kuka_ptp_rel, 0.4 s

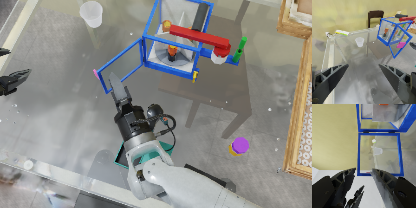R joints -60 -63 4 -104 131 -40 13, 378 151 153, 76 65 0, 0 0 -100, 42. L joints 107 -70 -138 -113 8 36 -76, 355 404 154, 75 -32 -58, -40 -92 -1, 79. Camera 123 -42 834, 32 10 -94, 30 -95 0

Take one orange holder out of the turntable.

R: PTP_REL {A1 10.60, A2 1.56, A3 -7.05, A4 -3.81, A5 -10.44, A6 -9.06, A7 -21.18}
L: GRIP(78.8)
